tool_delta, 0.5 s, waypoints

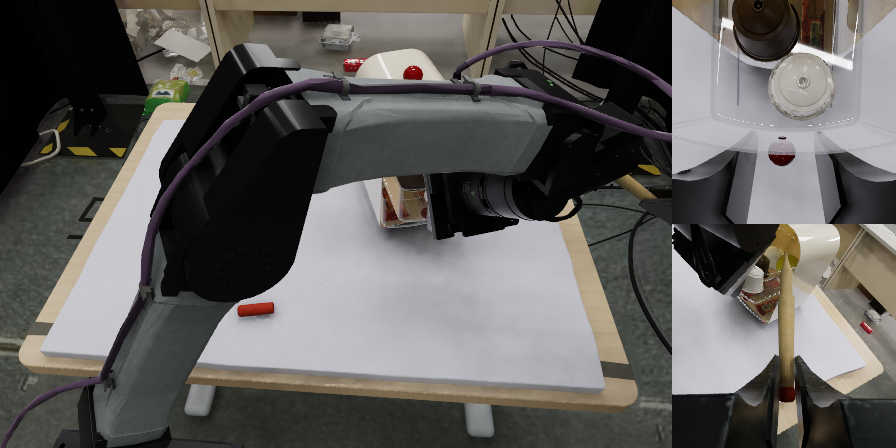R 328 362 348, -82 -1 58, 53 -39 75, 11. L 131 443 403, -22 68 70, 97 4 26, 46. Camera 557, -2 75 66, 100 3 0

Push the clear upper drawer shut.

R500500500500500500489 L545498517497506497499
